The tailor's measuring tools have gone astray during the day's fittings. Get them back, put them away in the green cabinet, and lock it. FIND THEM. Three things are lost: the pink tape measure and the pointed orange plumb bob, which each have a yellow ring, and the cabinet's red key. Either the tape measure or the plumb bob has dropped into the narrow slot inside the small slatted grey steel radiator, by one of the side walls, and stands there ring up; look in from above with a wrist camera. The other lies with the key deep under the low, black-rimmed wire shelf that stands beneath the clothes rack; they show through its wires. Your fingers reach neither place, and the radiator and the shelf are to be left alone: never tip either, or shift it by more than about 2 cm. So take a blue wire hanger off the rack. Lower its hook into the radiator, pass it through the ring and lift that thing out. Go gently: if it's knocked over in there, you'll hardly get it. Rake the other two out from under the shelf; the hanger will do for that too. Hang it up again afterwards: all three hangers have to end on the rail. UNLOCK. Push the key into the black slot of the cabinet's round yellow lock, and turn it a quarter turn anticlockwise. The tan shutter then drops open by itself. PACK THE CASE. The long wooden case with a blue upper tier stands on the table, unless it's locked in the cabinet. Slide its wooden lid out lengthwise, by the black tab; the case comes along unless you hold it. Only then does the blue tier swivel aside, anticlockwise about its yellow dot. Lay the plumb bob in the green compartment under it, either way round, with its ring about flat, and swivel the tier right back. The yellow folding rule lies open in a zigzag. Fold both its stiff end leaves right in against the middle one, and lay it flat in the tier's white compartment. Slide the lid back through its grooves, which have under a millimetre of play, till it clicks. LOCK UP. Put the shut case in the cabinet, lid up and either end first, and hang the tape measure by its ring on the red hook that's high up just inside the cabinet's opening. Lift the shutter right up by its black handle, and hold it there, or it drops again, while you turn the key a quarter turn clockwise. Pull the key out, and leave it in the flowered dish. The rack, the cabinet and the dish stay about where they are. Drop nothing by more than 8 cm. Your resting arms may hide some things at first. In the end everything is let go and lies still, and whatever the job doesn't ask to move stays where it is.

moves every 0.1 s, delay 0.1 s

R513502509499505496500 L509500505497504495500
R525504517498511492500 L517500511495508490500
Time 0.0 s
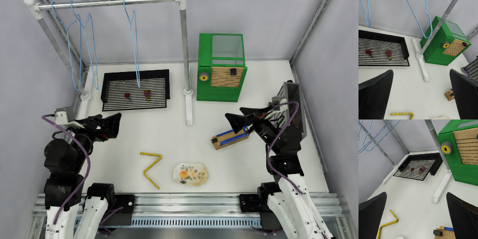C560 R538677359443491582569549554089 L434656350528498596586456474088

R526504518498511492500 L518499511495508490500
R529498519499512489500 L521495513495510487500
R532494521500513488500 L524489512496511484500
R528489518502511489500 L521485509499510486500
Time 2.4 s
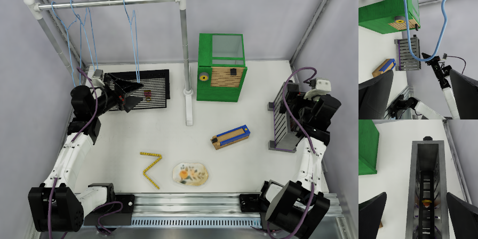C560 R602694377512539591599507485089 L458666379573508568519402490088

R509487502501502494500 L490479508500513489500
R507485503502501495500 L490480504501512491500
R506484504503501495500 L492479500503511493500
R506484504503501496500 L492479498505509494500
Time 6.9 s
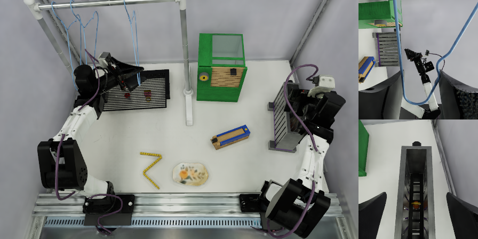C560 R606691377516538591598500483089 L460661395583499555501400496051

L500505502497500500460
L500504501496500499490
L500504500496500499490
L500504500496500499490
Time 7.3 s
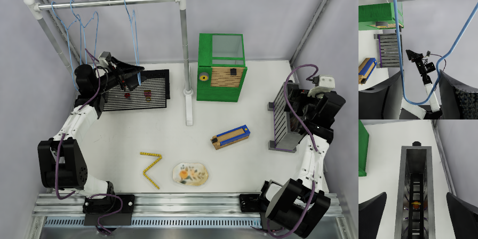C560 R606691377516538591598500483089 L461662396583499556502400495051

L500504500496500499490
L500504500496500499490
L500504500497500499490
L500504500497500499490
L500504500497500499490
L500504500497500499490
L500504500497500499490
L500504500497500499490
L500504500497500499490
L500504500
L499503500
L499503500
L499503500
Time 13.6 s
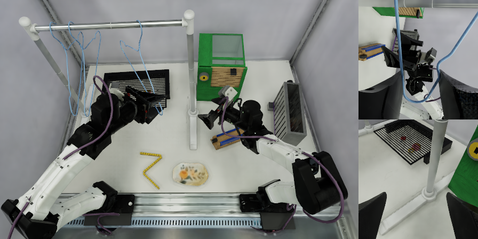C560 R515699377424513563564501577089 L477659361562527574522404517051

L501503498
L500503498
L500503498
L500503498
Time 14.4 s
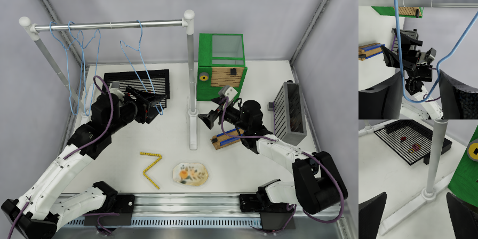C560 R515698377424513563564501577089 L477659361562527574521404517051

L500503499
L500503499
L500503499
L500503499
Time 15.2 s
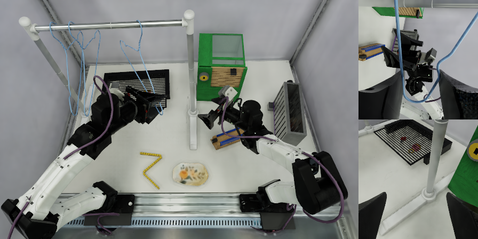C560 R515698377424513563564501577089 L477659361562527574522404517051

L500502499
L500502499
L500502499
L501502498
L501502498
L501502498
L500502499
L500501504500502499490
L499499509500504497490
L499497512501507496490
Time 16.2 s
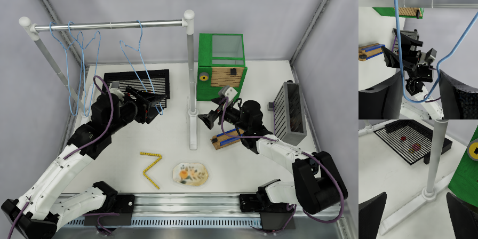C560 R515699377424513563564501577089 L477660362562527574522404517051

L500495516501508494490
L501493518502507492490
L500491520502506491490
L499490523503505490490
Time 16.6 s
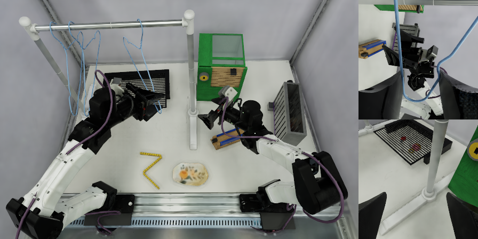C560 R515699377424513563564501577089 L477661364569526568522404515051

L497490525503503490490
L496490527503502490490
L495490528503501489490
L493490530503501489490
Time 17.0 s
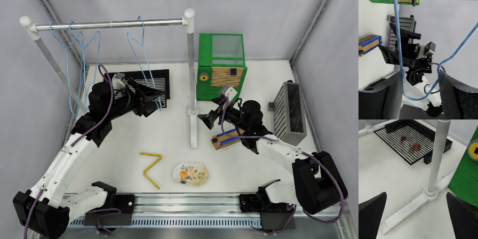C560 R515699377424513563564501577089 L478661367576523561519403512052

L492489531503500489490
L491489531503499489490
L491488529503497490490
L491488527502496490490
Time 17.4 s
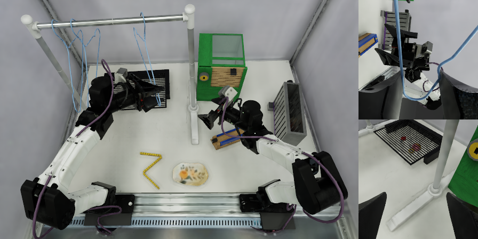C560 R515699377424513563564501577089 L478661372583517554515401508052

L490490527500495491490
L490491526499495491490
L490490527499495491490
L490490527498494491490
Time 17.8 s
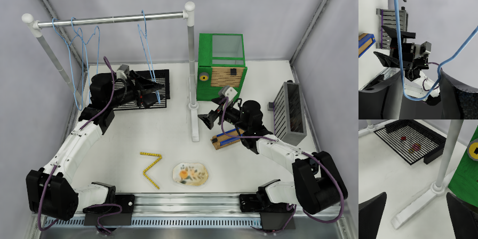C560 R515699377424513563564501577089 L478662375586513550512401505052

L490490524498492492490
L490489522497491493490
L490489520496490493490
L490489521497489494490
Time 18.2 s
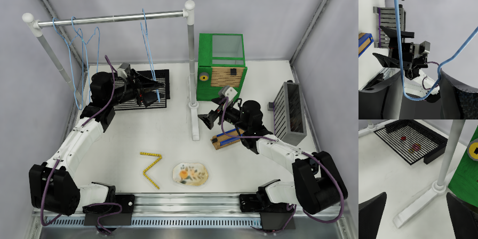C560 R515699377424513563564501577089 L478662376587511547510401504052

L490490521497489494490
L489490521497489494490
L490490520497489495490
L491491518497490495490
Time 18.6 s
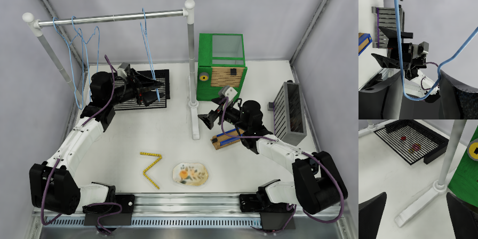C560 R515699377424513563564501577089 L478661377588510547509401505052

L492492515498491496490
L493493512498492497490
L494495511499493498490
L496497508499495499490
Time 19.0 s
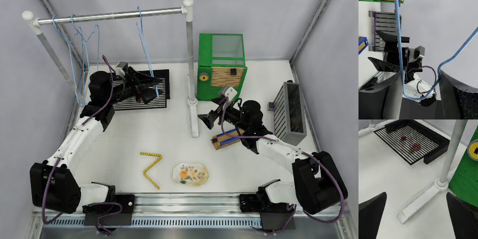C560 R515699377424513563564501577089 L477660379585508551505400507052

L498498504
hold
L502499497
L503499496502503501490
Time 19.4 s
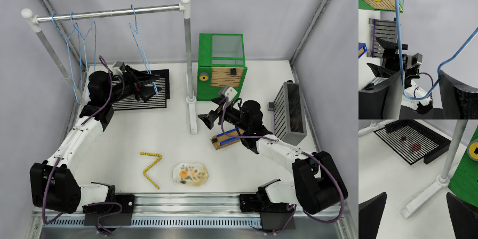C560 R515699377424513563564501577089 L475660382582508556503401510052

L503499496502503501490
L503499496502503501490
L502499496502503501490
L502499495502503501490
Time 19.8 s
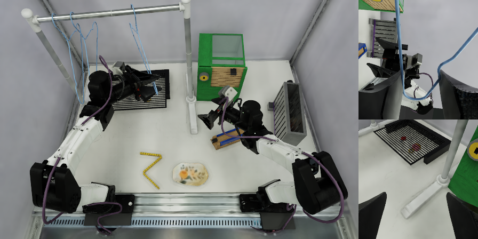C560 R515699377424513563564501577089 L475659382582508556503401510052

L502499495502502501490
L502499495502502501490
L502499496502502501490
L502499496
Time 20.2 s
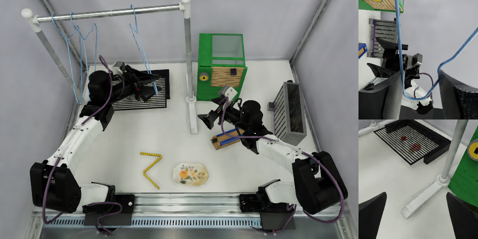C560 R515699377424513563564501577089 L475660382582508556503401510052

L502499496
L502499496
L502499496
L502499496
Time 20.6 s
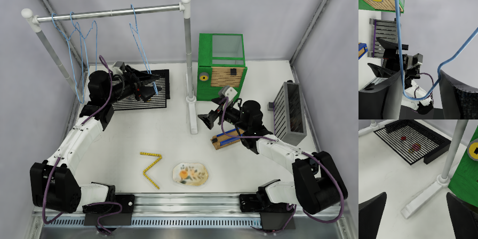C560 R515699377424513563564501577089 L475660382582508556504401510052

L502498496
L502498496
L502498496
L502498497
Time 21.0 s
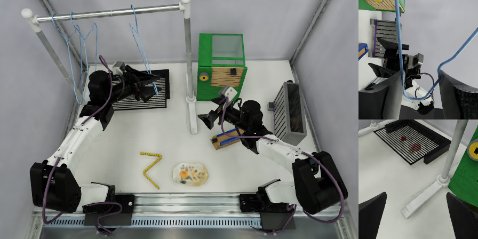C560 R515699377424513563564501577089 L475660382582509556504401509052

L501498497
L501498497
L501498497
L502499498
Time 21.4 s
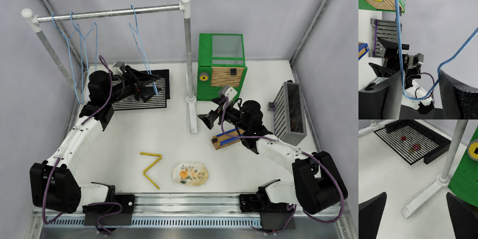C560 R515699377424513563564501577089 L475660382582509556504401509052

L502499498
L501499499
hold
hold
hold
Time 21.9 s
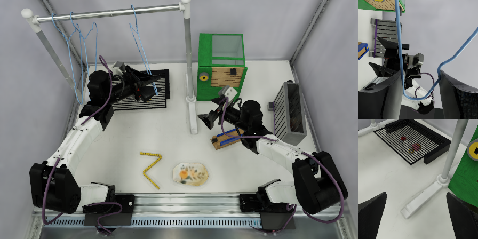C560 R515699377424513563564501577089 L475660382582509556505401510052

hold
hold
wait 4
R506505501496499493500 L501499501501501497490
R511509501492498486500 L501498502501501494490
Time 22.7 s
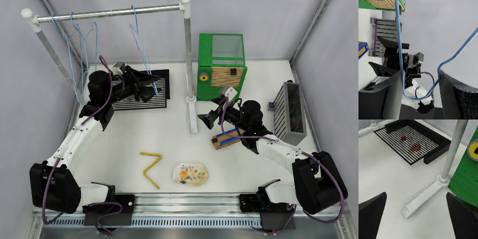C560 R515699377424513563564501577089 L475660382582509556504401510052

R516512502488496480500 L502498503502501491490
R519507503488494477500 L502497506502500490490
R518511501486492476483 L502495508502499489490
R517521498483491475483 L501494510502499488490
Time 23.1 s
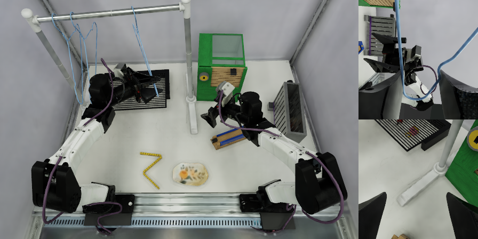C560 R519701378426530560563498578086 L476660381584503554499400508052

R511537503480490476469 L499494511501499488490
R507546508480490477480 L497494512501499488490
R506538507484492482486 L496494511500498490490
R503534510489493485476 L494494512500497491490
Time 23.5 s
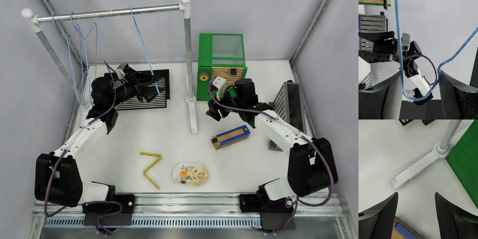C560 R522710381431555547556500583053 L477659382586494551490401505052

R501529514493495487477 L493495513499497491490
R497529522495495488483 L492495515500497491490
R498522517496496491500 L492496514499496493490
R495523514497496492476 L490497515499496494490
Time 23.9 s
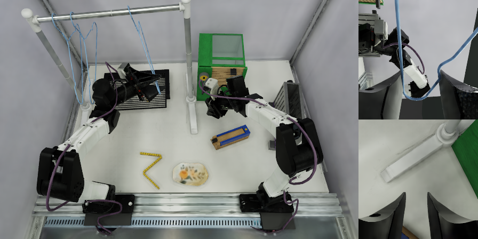C560 R522722386437568538553502585030 L478658383586488549484401504052

R493523514498496493476 L489497516498495495490
R489527519499496492484 L488498518498495495490
R491522516499497494500 L490499517498496495490
R490523515500497495496 L489498518497495495490
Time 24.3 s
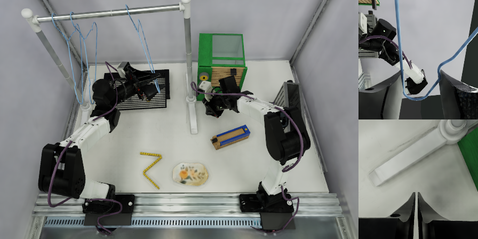C560 R520733389441574532550504586002 L477658384586485549482402502052

R488520516502498497500 L489498520497495496490
R484520520504498497500 L488498522496494496490
R484519518503498498500 L488497523496494496490
R489507515504498499500 L487496526495494496490
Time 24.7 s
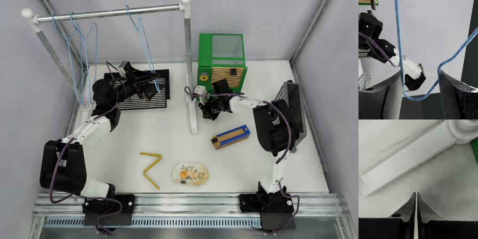C560 R517743390444578528549504587000 L477658384587484547481402501052

R494495515505499500500 L486496529494494496490
R497495509503499500500 L484495533494493496490
R497494508 L484496534494493496490
R497494508 L484496533493492496490
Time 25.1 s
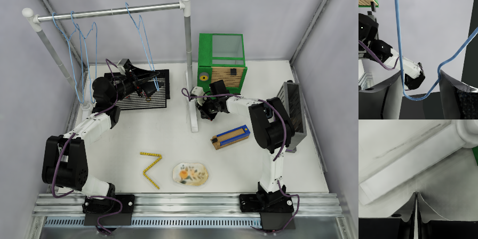C560 R516745392444578529549503587000 L477658386587483546481402500052

R497494507 L484496532493492496490
R498495506 L485496530493492496490
R499496503 L484496531493492496490
R500498501 L484496531493492496490
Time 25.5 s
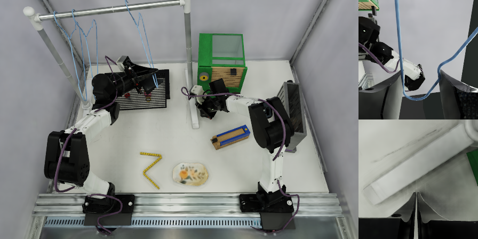C560 R515744394444577530548502588000 L476658390587483545481402499052

L484496531493492496490
R501501498 L485496528493492495490
R501501497 L486497526493492495490
R501501497 L486497523493492495490
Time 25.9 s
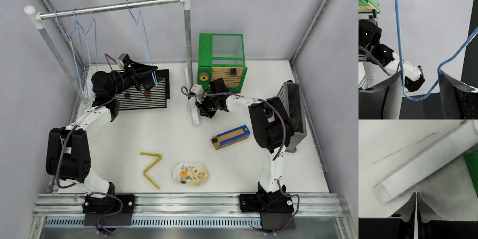C560 R515744394443577530548500588000 L475658393588483545482402500052

R501501498 L486496523493492496490
L486496522493492496490
L486496522493492496490
L488497521493492496490
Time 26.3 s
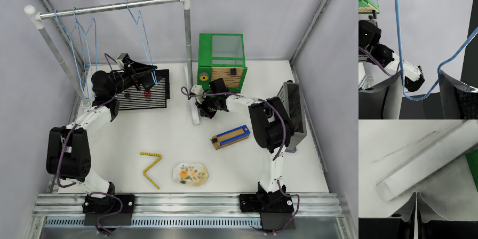C560 R515744394444577530548501588000 L474658394587483546481402500052

L491497517494492496490
L495499512496494497490
L497501508497495498490
L498503505498497499490
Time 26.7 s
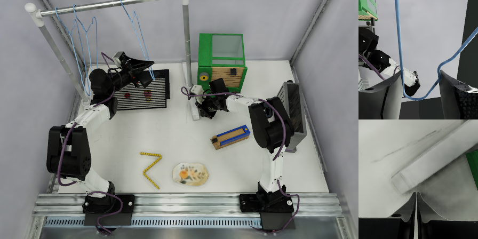C560 R515744394444577529548501588000 L472656397585482550478402502052

L499503503
L500504502
L500504501
L500504500
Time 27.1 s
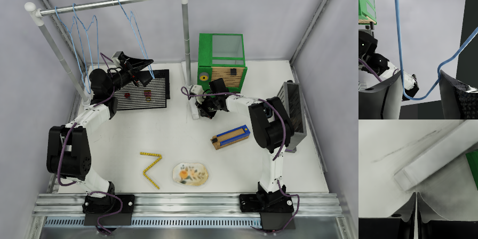C560 R515744394444577529548501588000 L472656398583481553477403502052

L501504499
L501504499
L501504499
L501504499
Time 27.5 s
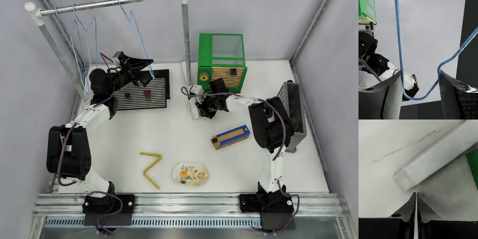C560 R515744394444577529548501588000 L472656398583481553477403502052

L501504499
L501504499
L501504499
L501504499
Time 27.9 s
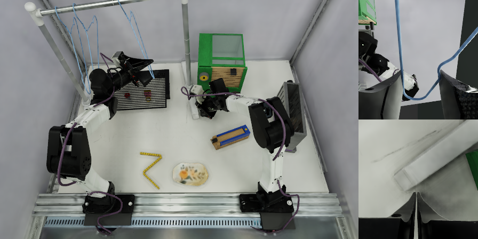C560 R515744394444577529548501588000 L472656398583481553477403502052

L501504499
L501504499
L501504500
L501504499
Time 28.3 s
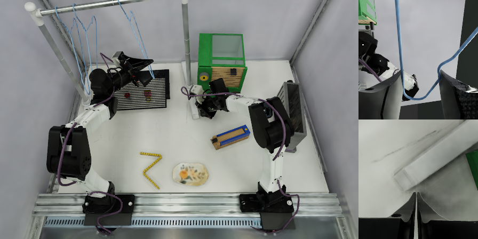C560 R515744394444577529548501588000 L472656398583481553477403502052

L500504499
L500503499
L501503499
L501503499
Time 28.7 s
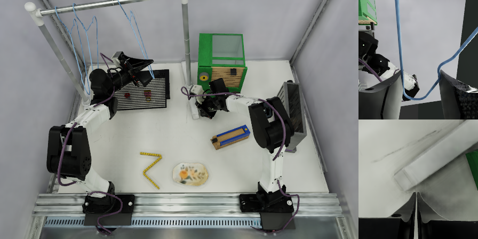C560 R515744394444577529548501588000 L472656398583482553477403502052

L500502499
L500502499
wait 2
R503489496500500500514
R507478491500500500511
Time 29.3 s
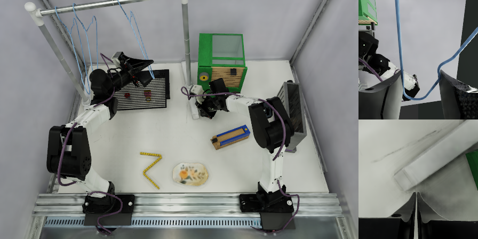C560 R515744394444577529548501588000 L472657398583482553477403502052

R510470488501502500520
R511461488502503501509
R507466492504510502512
R504480493503516502506
